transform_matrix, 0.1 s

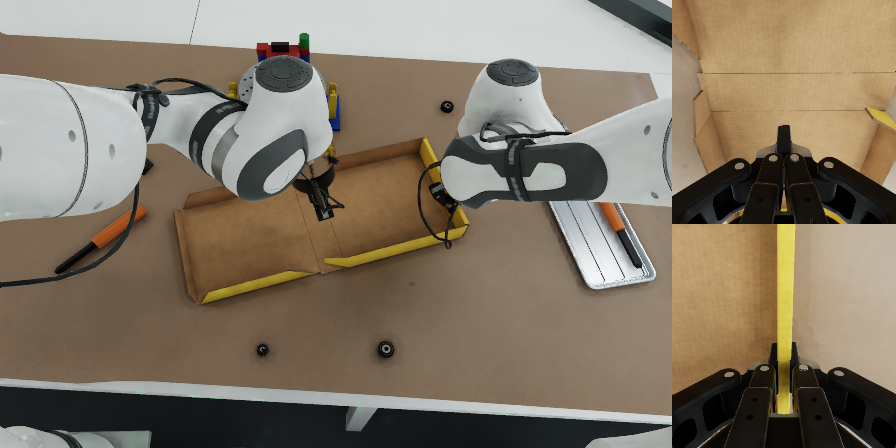R 497 -234 29, -1 -1 -100, 35 -94 0, 10. L 443 24 82, 5 -14 -99, 94 33 0, 0. Camera -9 7 837, 49 -1 -87, 4 -100 4
right matrix: 0.938 0.347 -0.011 0.497 0.347 -0.938 -0.006 -0.234 -0.012 0.002 -1.000 0.029; gripper: 0.010
left matrix: -0.328 0.943 0.054 0.443 0.933 0.332 -0.140 0.024 -0.150 0.004 -0.989 0.082; gripper: 0.000

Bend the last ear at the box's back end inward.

right matrix: 0.942 0.335 0.002 0.493 0.335 -0.942 -0.006 -0.232 0.000 0.006 -1.000 0.029; gripper: 0.000
left matrix: -0.338 0.941 -0.010 0.389 0.931 0.332 -0.150 0.018 -0.137 -0.060 -0.989 0.084
